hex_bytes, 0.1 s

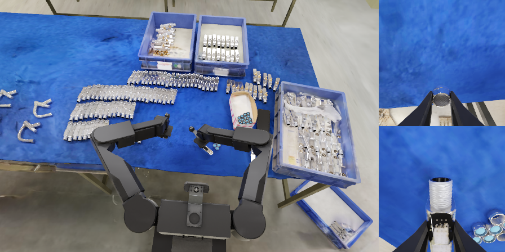R 89 1169 567, -1 100 -2, 68 2 73, 28. L -138 1095 585, 0 100 0, 98 0 -22, 23. Camera 1220, 1 86 52, 100 -1 0

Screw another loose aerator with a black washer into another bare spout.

80F7BD7F780E7F8663D3A800800800800800800DA6
